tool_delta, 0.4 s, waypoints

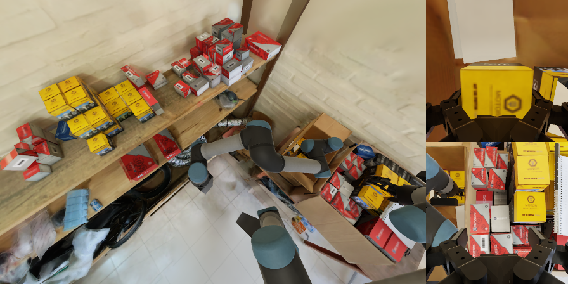R 708 590 33, 26 94 23, 66 0 -75, 85. L 699 981 290, -1 100 0, -67 0 74, 79. Camera 1049, 1 92 39, 100 -1 0

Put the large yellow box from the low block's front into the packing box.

R500500500500500500500 L500502510500500500501
